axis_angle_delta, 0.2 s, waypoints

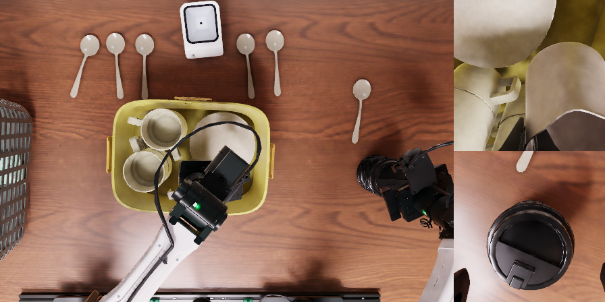R 334 -438 153, 20 11 -97, 43 -90 -1, 91. L 344 11 148, 10 18 -98, -100 4 -9, 6. Camera 458 -52 1018, -7 -1 -100, 1 -100 1

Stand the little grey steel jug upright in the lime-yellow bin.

right position: 0.0 0.0 0.0; rotation: -0.90 -0.35 0.26 0.3; gripper: 9.2
left position: -0.3 1.0 -2.4; rotation: 0.86 0.49 -0.16 4.1; gripper: 0.0
